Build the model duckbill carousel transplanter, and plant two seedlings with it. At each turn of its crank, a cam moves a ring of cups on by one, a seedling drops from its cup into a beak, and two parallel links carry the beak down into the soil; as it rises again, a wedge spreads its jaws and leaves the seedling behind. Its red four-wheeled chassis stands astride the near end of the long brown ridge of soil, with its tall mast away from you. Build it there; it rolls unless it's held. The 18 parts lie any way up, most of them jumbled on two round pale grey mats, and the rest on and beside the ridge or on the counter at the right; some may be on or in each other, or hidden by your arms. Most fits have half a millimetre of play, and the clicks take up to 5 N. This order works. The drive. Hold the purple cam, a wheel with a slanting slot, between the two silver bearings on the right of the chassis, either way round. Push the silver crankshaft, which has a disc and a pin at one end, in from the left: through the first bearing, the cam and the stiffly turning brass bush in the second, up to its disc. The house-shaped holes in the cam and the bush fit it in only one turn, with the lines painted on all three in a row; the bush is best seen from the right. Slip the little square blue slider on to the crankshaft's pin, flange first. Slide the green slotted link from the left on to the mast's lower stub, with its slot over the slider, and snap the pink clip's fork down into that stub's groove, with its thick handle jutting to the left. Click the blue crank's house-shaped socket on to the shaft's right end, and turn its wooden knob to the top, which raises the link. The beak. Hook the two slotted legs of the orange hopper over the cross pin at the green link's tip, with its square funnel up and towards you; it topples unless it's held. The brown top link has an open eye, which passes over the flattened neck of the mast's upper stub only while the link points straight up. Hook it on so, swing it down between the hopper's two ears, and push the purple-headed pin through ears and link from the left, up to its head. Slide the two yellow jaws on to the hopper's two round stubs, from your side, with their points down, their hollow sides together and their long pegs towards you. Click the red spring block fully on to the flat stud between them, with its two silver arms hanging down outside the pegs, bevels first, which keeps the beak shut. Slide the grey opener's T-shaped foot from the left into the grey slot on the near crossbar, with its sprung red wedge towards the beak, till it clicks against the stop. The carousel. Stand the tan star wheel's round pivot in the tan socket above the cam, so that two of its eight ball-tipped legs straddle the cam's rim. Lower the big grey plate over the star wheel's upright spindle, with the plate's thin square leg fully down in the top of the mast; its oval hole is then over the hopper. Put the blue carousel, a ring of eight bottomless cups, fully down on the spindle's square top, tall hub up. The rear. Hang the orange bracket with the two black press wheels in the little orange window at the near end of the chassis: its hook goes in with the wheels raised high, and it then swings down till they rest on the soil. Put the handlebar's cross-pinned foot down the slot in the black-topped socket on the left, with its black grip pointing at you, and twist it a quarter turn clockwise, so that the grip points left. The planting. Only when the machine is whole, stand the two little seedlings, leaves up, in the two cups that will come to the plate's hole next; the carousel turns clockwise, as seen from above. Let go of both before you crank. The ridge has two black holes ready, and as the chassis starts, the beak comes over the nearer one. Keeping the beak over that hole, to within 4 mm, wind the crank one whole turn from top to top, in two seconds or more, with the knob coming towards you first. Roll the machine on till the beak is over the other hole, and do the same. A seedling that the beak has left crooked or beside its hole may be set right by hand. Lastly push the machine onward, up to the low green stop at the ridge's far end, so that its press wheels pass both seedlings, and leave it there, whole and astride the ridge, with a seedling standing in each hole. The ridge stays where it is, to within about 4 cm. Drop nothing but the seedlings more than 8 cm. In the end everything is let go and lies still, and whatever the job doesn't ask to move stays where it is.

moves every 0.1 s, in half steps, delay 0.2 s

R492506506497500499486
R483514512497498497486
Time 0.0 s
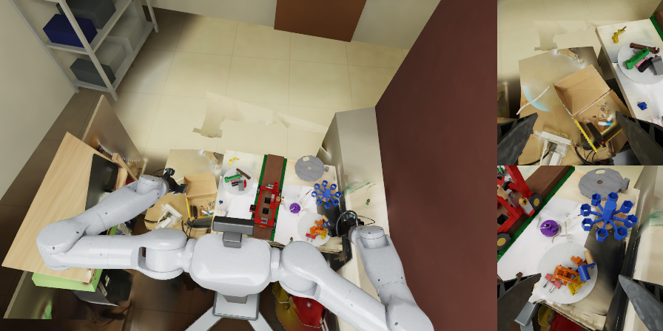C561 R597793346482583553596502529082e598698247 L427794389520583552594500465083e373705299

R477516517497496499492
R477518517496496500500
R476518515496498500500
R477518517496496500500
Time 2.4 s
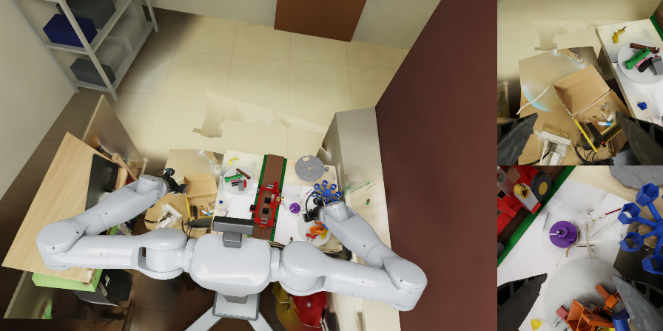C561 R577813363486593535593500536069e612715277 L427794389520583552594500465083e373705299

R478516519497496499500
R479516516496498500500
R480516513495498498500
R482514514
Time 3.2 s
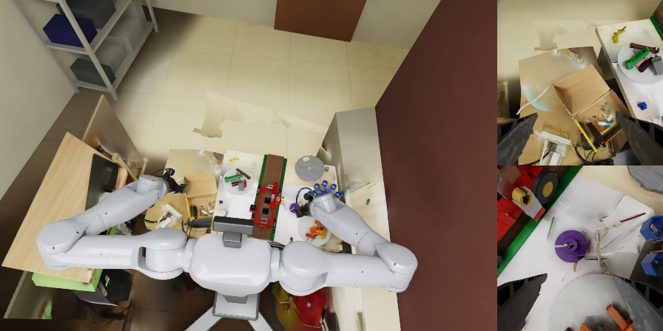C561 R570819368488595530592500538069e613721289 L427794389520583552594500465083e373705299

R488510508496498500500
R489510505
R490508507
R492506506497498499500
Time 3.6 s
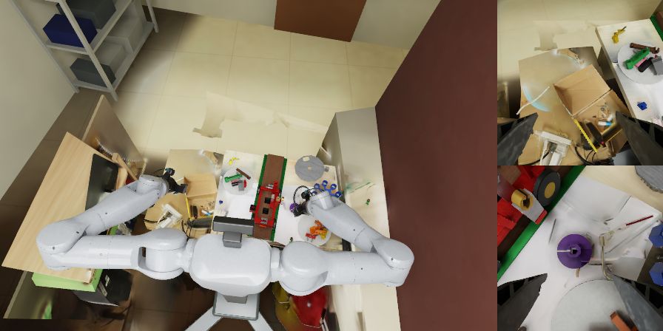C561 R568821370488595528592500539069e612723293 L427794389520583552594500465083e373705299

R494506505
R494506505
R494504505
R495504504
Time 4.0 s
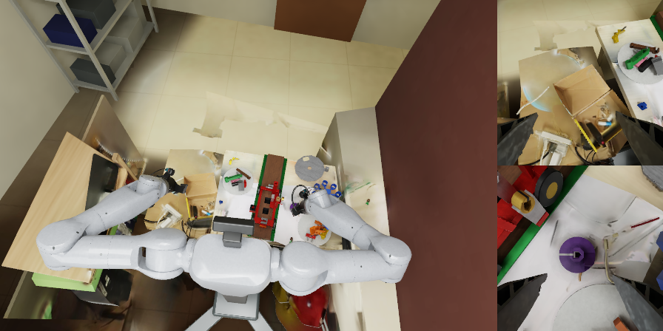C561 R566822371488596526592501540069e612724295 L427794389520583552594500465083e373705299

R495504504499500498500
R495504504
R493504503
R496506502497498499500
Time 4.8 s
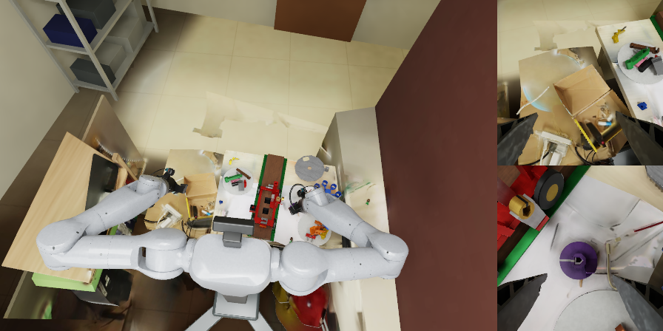C561 R565823372489596525591500541069e611725298 L427794389520583552594500465083e373705299

R495504502e498494514
R496504502498500501500e498492516
R500498509
R499498507
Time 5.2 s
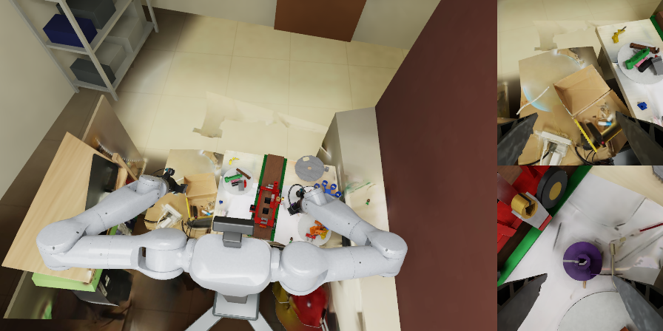C561 R564824372489596524591500541069e611725300 L427794389520583552594500465083e373705299

hold
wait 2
R497508503
R498516505
R497520503
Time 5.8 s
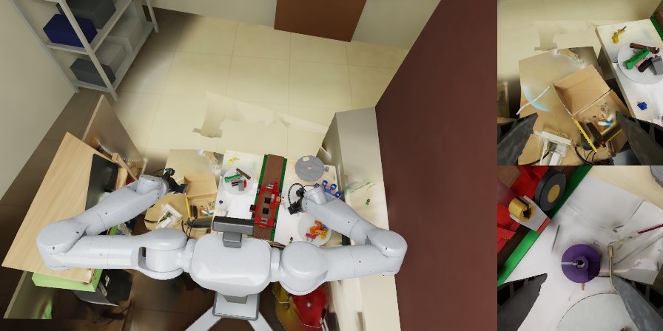C561 R564824373489596525591500541069e611725301 L427794389520583552594500465083e373705299

R498520501497498499500
R498518501
R498512501
R499512498
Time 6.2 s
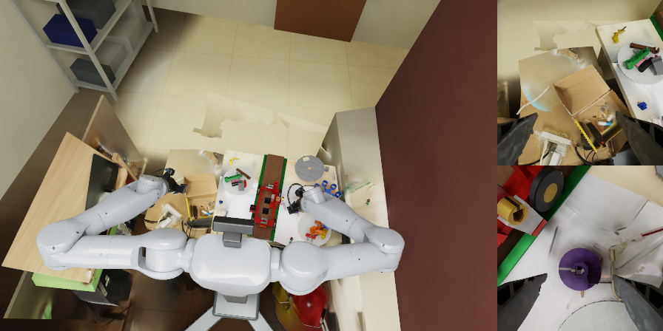C561 R564827375489596524591500541069e610726303 L427794389520583552594500465083e373705299

R498512501
R500514500
R498512501
R499512498
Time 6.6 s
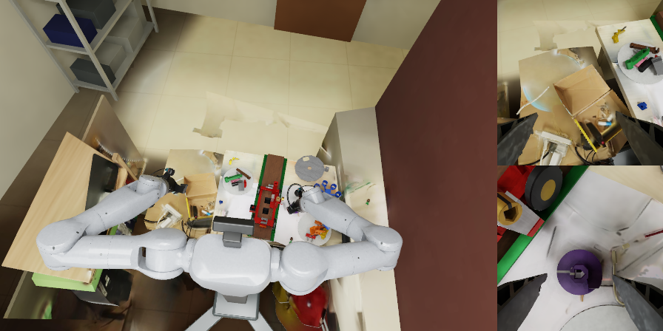C561 R563829375489596524591500541069e610727304 L427794389520583552594500465083e373705299

R497510499
R499510498
R500510500
R499508498e498494510
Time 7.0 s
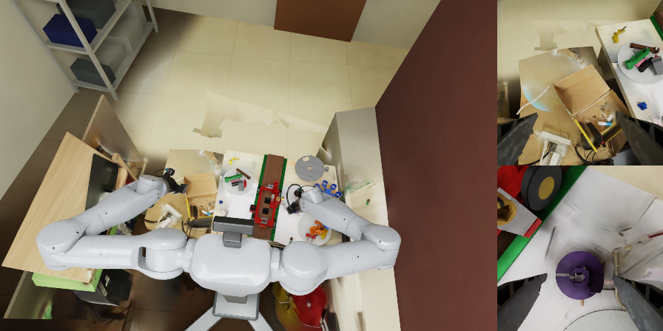C561 R563831375489596524591500541069e609728306 L427794389520583552594500465083e373705299

R499508498e499494512
R500502504
R500502504
R499504503
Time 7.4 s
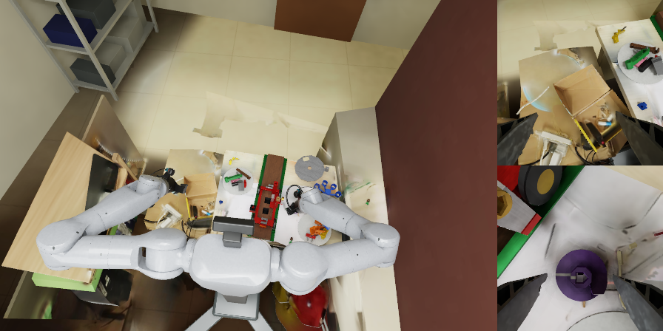C561 R563833375489597524591500541069e609727307 L427794389520583552594500465083e373705299

R501506502
R500508500
R499508498
R499508498
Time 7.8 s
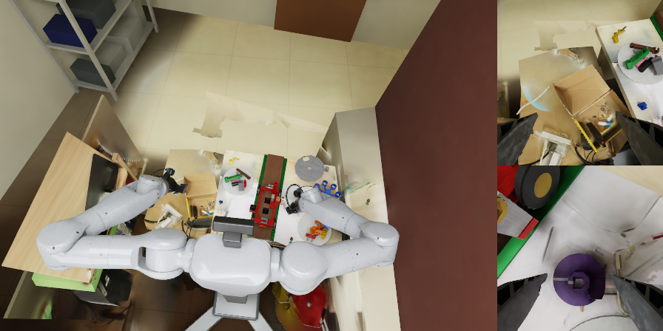C561 R563833376489596524591500541069e609727308 L427794389520583552594500465083e373705299

R499508498
R499506498
R499504498
hold
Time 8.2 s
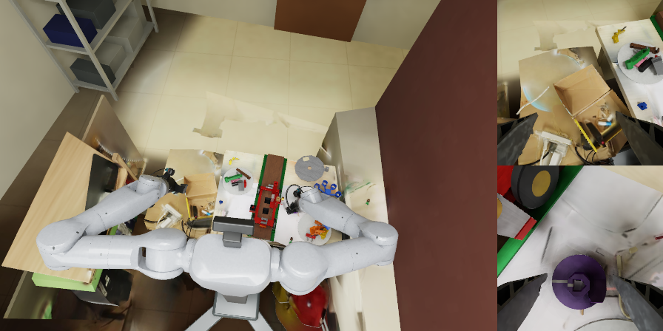C561 R563834376489596524591500541069e608728308 L427794389520583552594500465083e373705299

R501502497500498500460
R499502498500500500460
R502502499500500500460
R502502499500500500460
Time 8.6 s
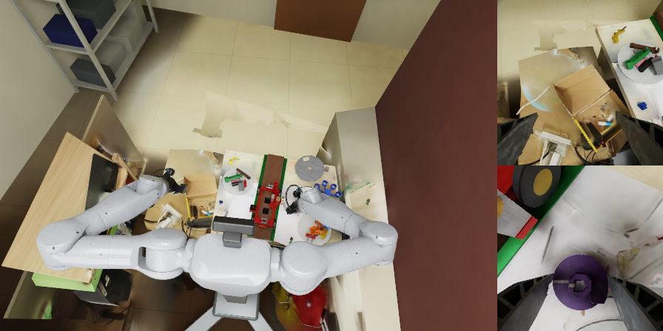C561 R563835376489596524591500542053e608728309 L427794389520583552594500465083e373705299

R502502499500500500460
R501500497500500500460
R501500497
hold
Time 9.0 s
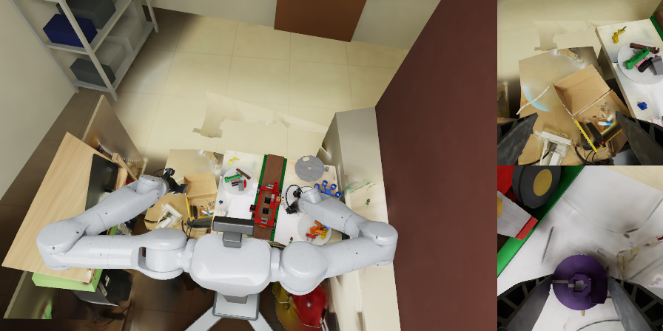C561 R563835376489596524591500542051e608728308 L427794389520583552594500465083e373705299

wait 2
R500490500 L512498497499502498468
R500478500 L524496496499506498468
R500470504 L533494496500508496480
R500466509504500500490 L533494496500508496500
R500466509 L531494495500508496500
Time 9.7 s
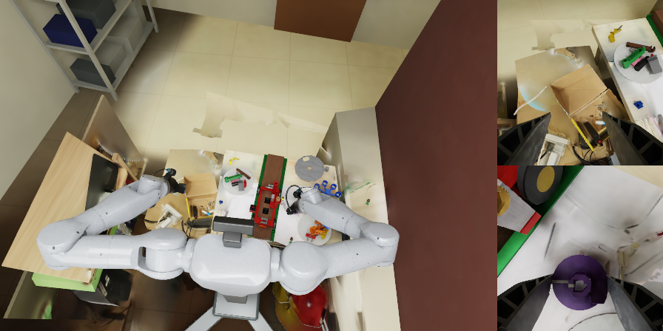C561 R563833375489597523591501542051e609727307 L430794388522583551593499463053e373706299

R499474507 L523496498
R500480509507498501490 L523496498501504497500
R499482507512496501490 L529494496501506497500
R498480505512498501490 L532494494498508496500
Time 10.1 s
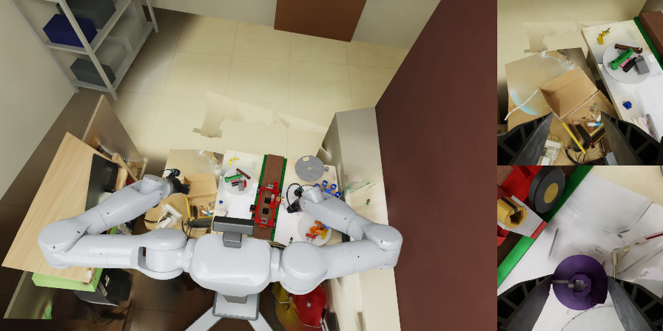C561 R563828375489596525591500542051e610726305 L435793387526583550591497459051e373707300

R496482502510498502490 L532494494498508496500
R497482503510496502490 L533492496500508496500
R499482503510496502490 L533494496500508496500
R500480504512498501490 L533494496500508496500
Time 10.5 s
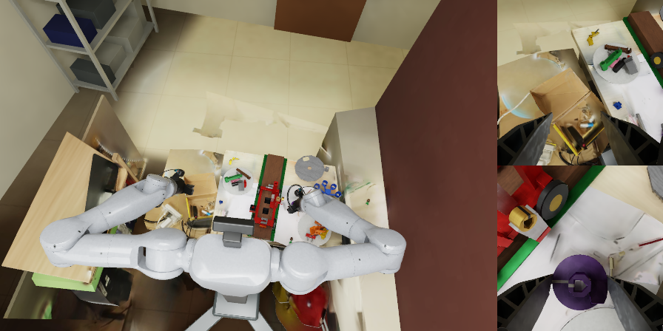C561 R563825376487594531590497544051e611724301 L440792386530583548589494455051e373709302

R500482504509498500490 L531494495500506496500
R497484503509498500490 L531494495500506496500
R496484506512498501490 L531494495500508496500
R497484503512496501490 L531494497501508497500
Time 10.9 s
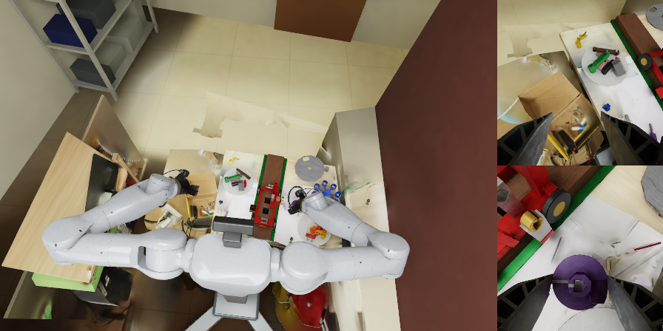C561 R562823376486592537589495546051e612723298 L446791385534582546587492451051e373711303

R498486501509496500490 L533494496501506497500
R497488499509498500490 L534492493500508496500
R496486502510498502490 L532492494500508496500
R497486499510496502490 L531492497500508496500
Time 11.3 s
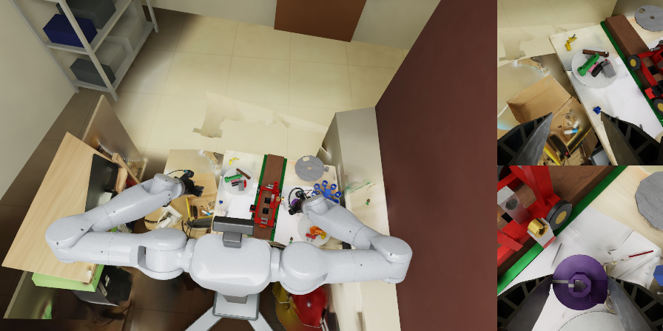C561 R562820377485589543588492547051e612722295 L452791384538581544584490447051e373714305

R498488501510496502490 L531494495498506496500
R497488499507498501490 L529494496500506496500
R496488500509498500490 L531494497500508496500
R495486502512496501490 L532494494500508496500
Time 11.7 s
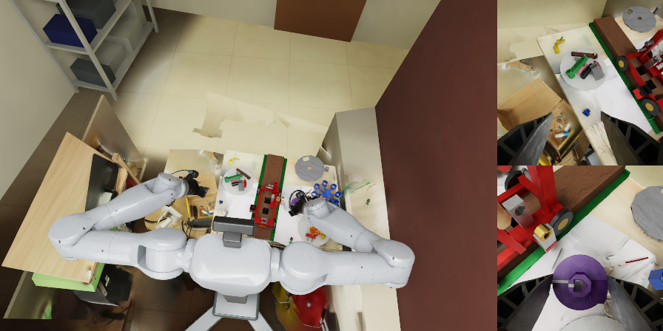C561 R562818376483586549587489549051e612721291 L458790383542581542581487443051e373716308

R496488500510496502490 L533492496500508496500
R496488500510498502490 L531492495500506496500
R496488500509498500490 L533492496500506496500
R496488500509496500490 L532494494501508497500
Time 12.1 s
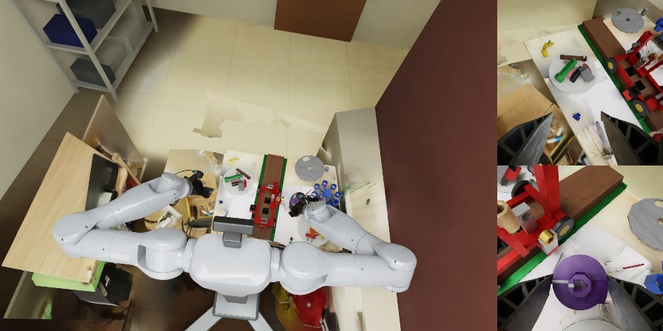C561 R561815377481582555586487550051e613720289 L464789382546580539578485439051e374719310

R496486502509496500490 L531494495501508497500
R496488500507498501490 L529494496500506496500
R493488499510498502490 L530492498500506496500
R494488501510496502490 L531494495500508496500
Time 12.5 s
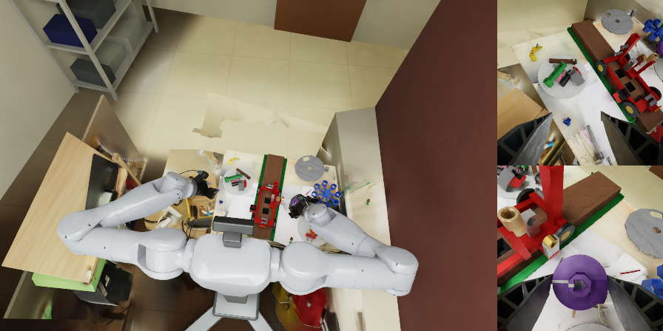C561 R560813377480578559584483551051e613720286 L469788381550579537575483435051e375723313

R495490498510496502490 L531494497500508496500
R494488501510498502490 L530494498498506496500
R493488499509498500490 L530494498498506496500
R494486501511496500490 L530494498500506496500
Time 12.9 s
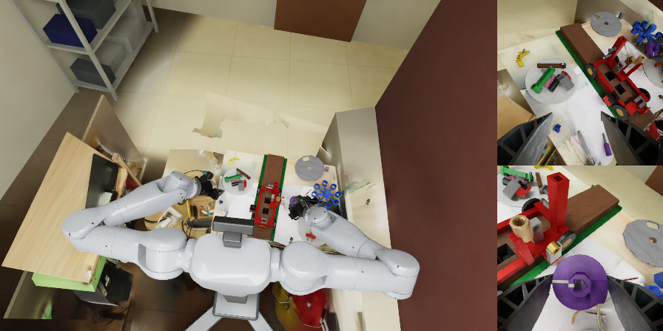C561 R559811376477574564583481552051e613719284 L475787379554577534571481432051e376726316

R494488501509498500490 L527494497501506497500
R496490500507498501490 L527494497501506497500
R491488500510496502490 L529494496500506496500
R491488500510496502490 L529496496498508496500
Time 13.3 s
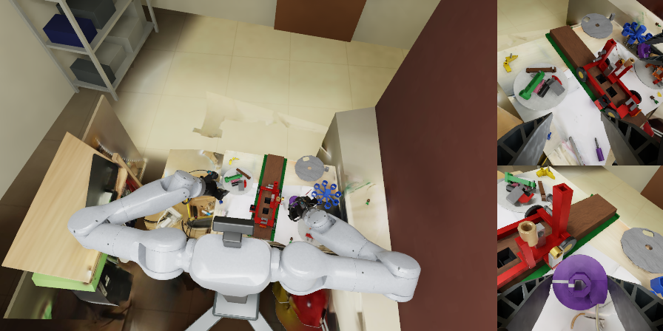C561 R558809376476569568582478552051e613718282 L481786378557576531567479429051e378730319

R490488498510498502490 L531498495498508496500
R491486500510498502490 L531496497500506496500
R491488500509496500490 L530496493500506496500e510504522
R492488501511496500490 L529496496499506498500e511502524
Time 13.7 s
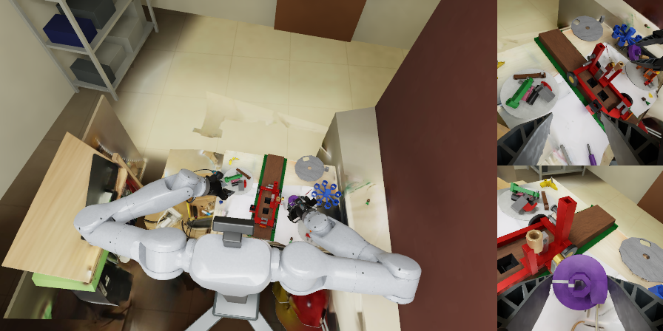C561 R556807376473564572581475552051e613718281 L487785378560575528563477426051e380733322

R491488500509498500490 L527496497499506498500
R490488498507498501490 L529494496500508496500
R489484500510496502490 L528496494500508496500
R489484500510496502490 L529496496498506496500
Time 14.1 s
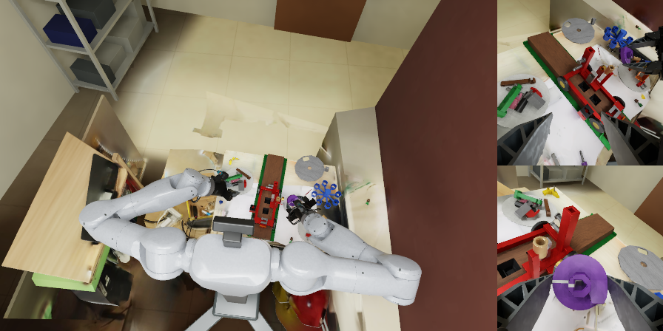C561 R555805376472559575580472553051e612718280 L493784376563573525559475423051e382735326

R490486498510498502490 L531496495498506496500
R488484499512498501490 L531496495501506497500
R488486499509496500490 L530498493501508497500e513496525
R488486499509496500490 L530496493498508496500e513492525
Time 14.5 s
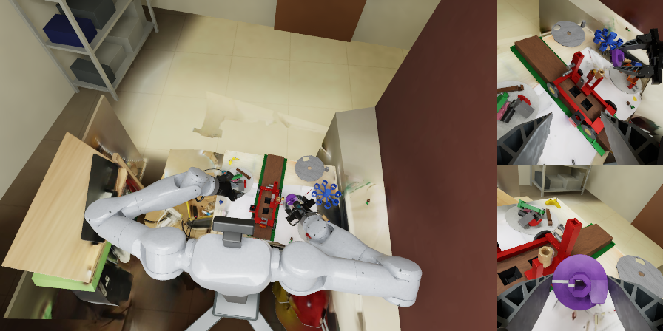C561 R553802376469553579579469552051e612717279 L499783375566572522555473421051e384737330

R489486500510498502490 L525496497499506498500
R488486499508498503490 L527496497500506496500
R486484498509496500490 L529496496498506496500
R484482498511496500490 L529496496498506496500
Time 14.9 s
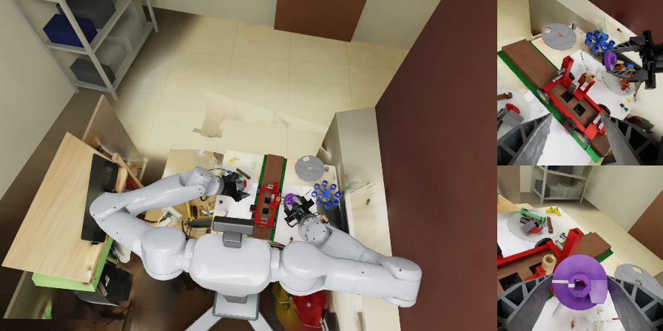C561 R551799375467548581578466552051e612717279 L504783374569570518550472418051e387738334

R484484498510498502490 L531496495501508497500
R484484498510498502490 L530498493499508498500e515492524
R482484499510496502490 L530496493498508496500e516488526
R482484499510496502490 L529496496500506496500
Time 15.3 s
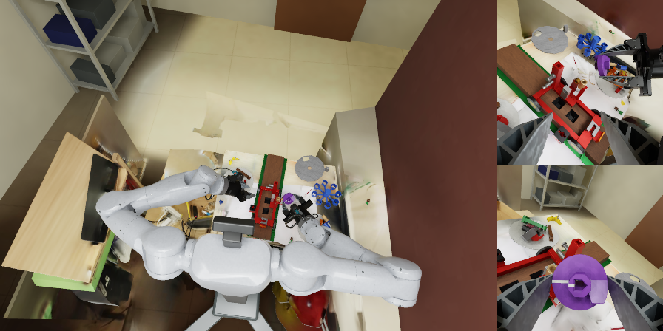C561 R548796375466542584578462551051e612717279 L510782373571569514546470416051e390739338

R484486498510496502490 L527496497501506497500
R481486497508496503490 L528496494499506498500
R482486499509496500490 L529496496498506496500
R479484498510496502490 L530496493498508496500e518492520
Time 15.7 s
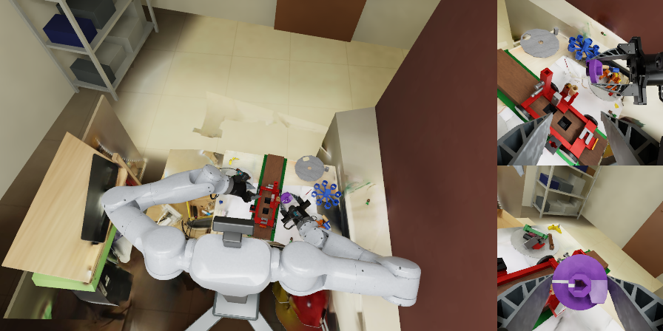C561 R546793374463536586577460550051e612718280 L516781372573567511541469414051e394739342

R479486498510496502490 L528496494500508496500e517490523
R479486498510496502490 L529496496501506497500
R481488497508496503490 L527498497499506498500
R482490499507496501490 L524498496499506498500
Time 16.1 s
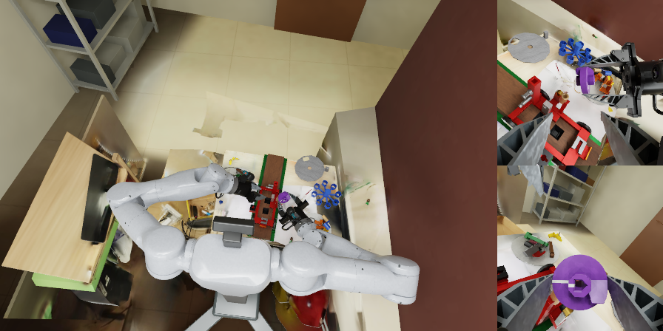C561 R543791374461530587576457549051e613719281 L521780371576565507536468412051e397738346

R485490500507498501490 L521498497499504498500
R487490499507498501490 L520498495499504498500
R488492499 L512500497e508486512
R487494499504498500490 L504500498e501482508
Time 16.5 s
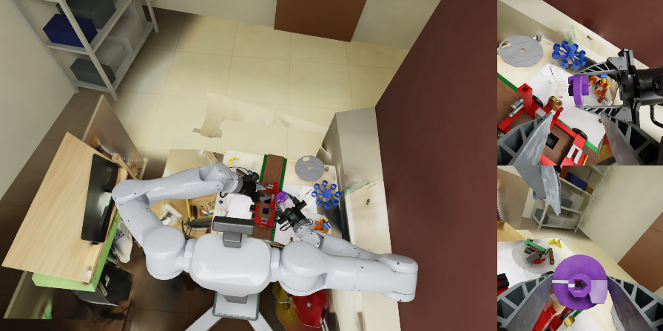C561 R540789373459526588575454548051e613720282 L526779370577564504532467411051e401739348

R484492498507498501490
R484494498507496501490
R484494498505496502490
R487496499505498502490
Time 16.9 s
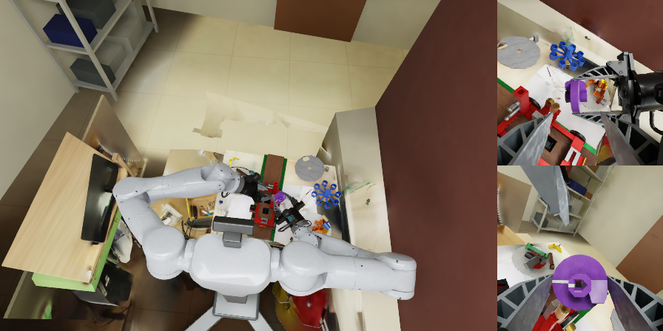C561 R538788373458522588575453547051e613721284 L527779370577564503531467411051e401737350

R487496499
R489496500504498500490
R491494500 Le497488503
R491496500504498500490 Le497486503
